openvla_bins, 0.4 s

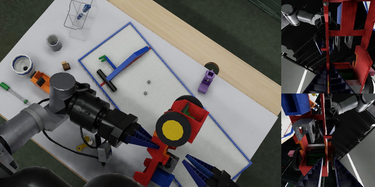R 112 163 956, -77 -63 12, -37 28 -89, 29. L 38 131 985, 86 47 -20, 37 -31 88, 5. Camera 1197, 0 -24 -97

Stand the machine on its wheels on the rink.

120 122 130 128 128 128 74 127 128 127 122 126 122 0
